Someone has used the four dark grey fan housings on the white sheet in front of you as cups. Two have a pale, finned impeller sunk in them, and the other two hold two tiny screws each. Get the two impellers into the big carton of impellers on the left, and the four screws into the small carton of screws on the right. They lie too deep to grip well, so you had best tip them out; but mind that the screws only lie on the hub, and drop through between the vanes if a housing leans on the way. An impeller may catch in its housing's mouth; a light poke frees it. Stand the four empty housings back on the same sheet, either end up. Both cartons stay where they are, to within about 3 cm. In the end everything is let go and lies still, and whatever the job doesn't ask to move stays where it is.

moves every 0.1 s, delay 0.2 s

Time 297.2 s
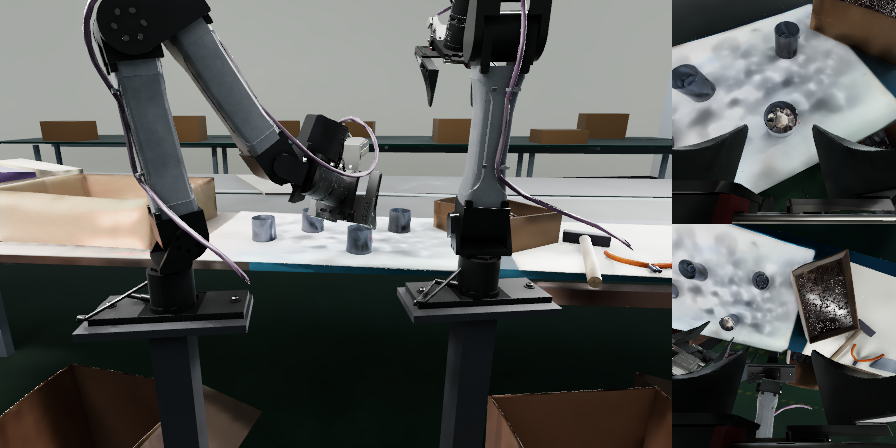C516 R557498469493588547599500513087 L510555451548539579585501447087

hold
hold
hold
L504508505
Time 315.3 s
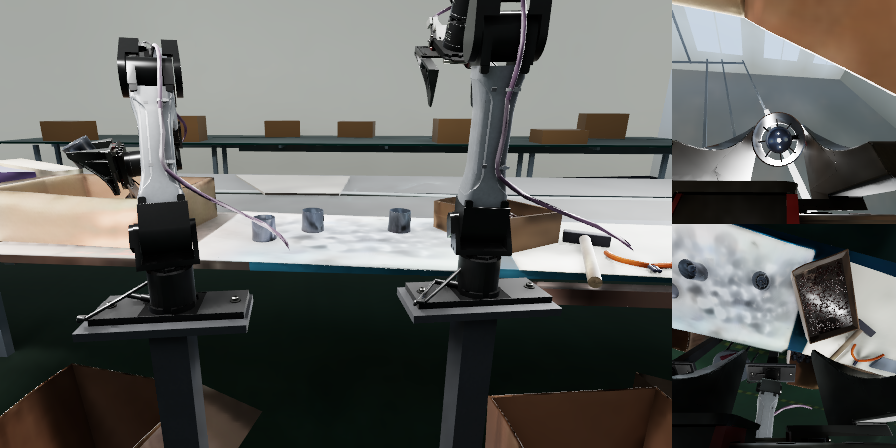C516 R557498468493588547599500513087 L359524471406509467534518408054

L499502501
L499502501
L499502501
L500511501505500493490
L500520501509500487490
L501533502525500478490
L503543504535499469490
L506537505541499458490
L508526505545498450490
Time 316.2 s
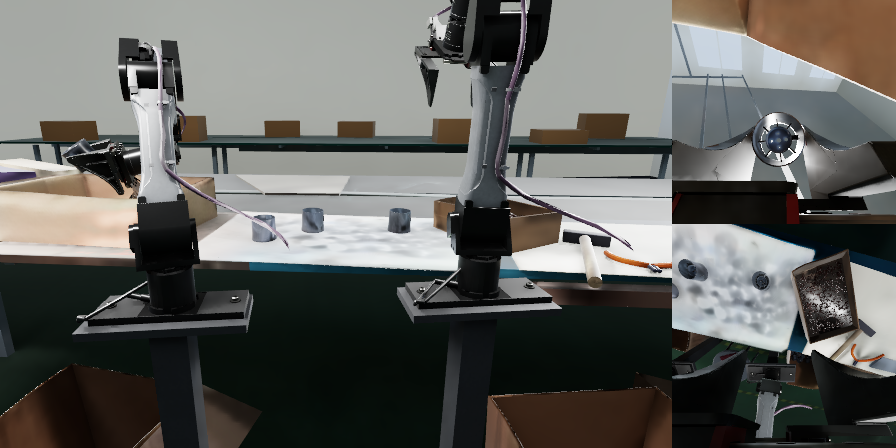C516 R557498468493588547599500513087 L358528471408525469536520409054

L509512506550498445490
L510501508554497443490
L521495514554499441490
L533493521553501439490
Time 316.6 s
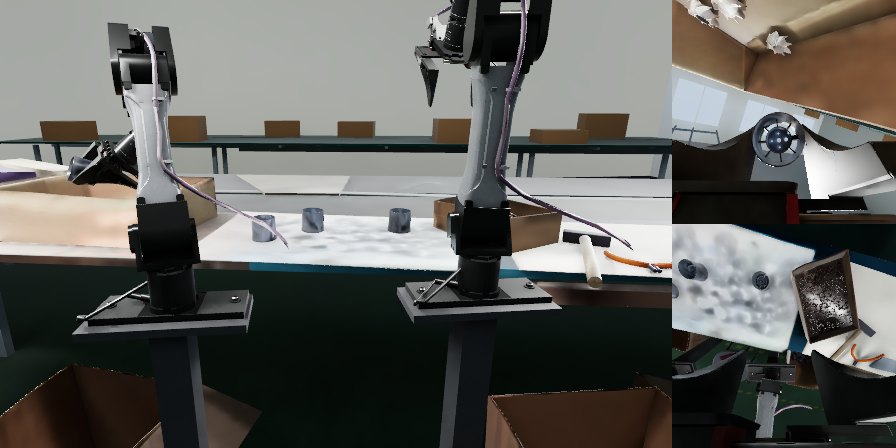C516 R557498468493588547599500513087 L359537471433573487552534422054

L553483532555501438490
L567471541557500438490
L581463546557499441490
L588458546556498444490
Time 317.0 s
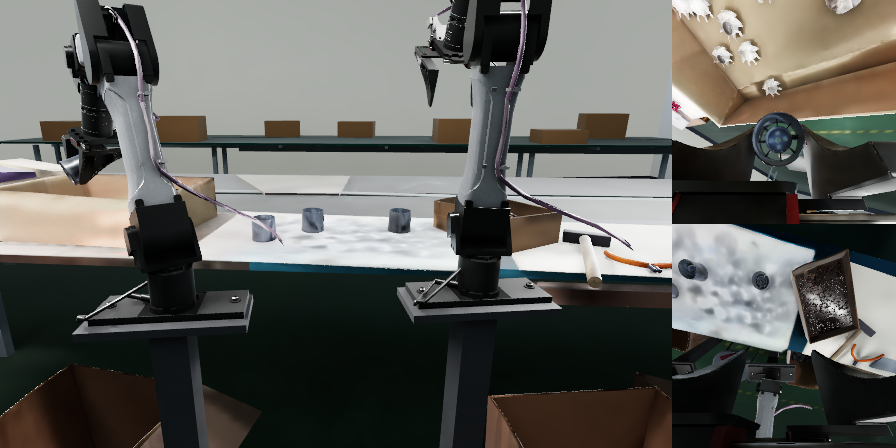C516 R557498468493588547599500513087 L363536473481594527577532444054

L596467540548497448490
L602478533539497450490
L604493526526496458490
L607506521515495463490
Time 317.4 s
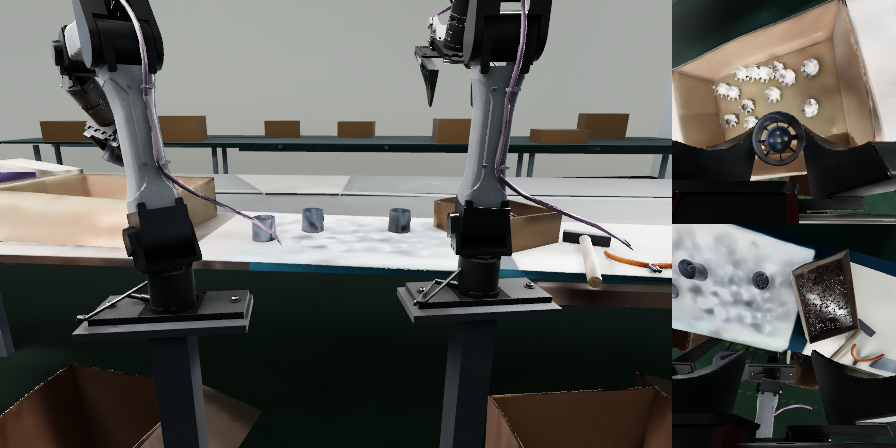C516 R557498468493588547599500513087 L381527490512562578590526466054

L597520517504492472490
L583529516497488480490
L568539516495484487490
L558543517496482492490
